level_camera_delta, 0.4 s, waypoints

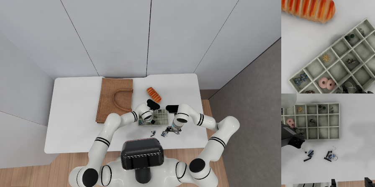R 208 1122 153, 1 99 -11, 100 0 4, 59. L 71 1253 250, 14 99 6, 81 -8 -59, 20. Camera 1303, 0 94 35, 100 0 0

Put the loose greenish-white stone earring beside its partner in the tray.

R500500500500500500500 L503507501501500500515
